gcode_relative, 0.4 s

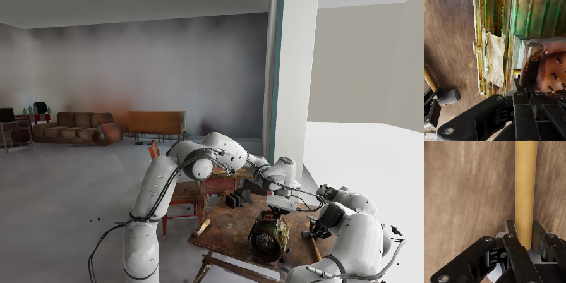R 738 -261 33, -18 45 -88, -21 85 48, 24. L 568 -85 225, 28 9 -96, 0 100 10, 5. Camera -499 -203 840, 89 41 -22, 42 -91 0

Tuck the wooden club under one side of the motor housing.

T1 G91 G1 X-2.3 Y16.1 Z27.1 A0.2 B0.2 C-1.2 S0.0
T2 G91 G1 X0.0 Y0.0 Z0.0 A0.0 B0.0 C0.0 S0.4
